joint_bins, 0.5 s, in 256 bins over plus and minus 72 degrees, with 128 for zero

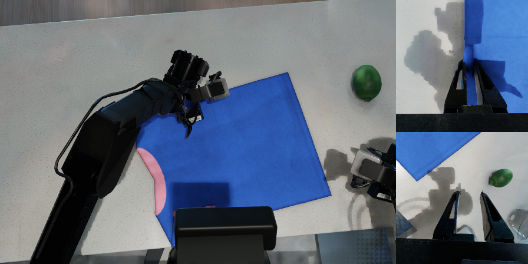R joints -6 81 -23 -18 17 -72, 294 -317 172, 54 20 -81, 81 -36 46, 29. L joints -32 146 -117 25 6 48, 471 32 25, 29 -25 -92, -94 -28 -22, 12. Camera 141 30 1014, 25 0 -97, -1 -100 0

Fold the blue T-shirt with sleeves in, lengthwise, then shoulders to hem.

128 128 128 128 128 128 76 118 108 159 113 141 125 0
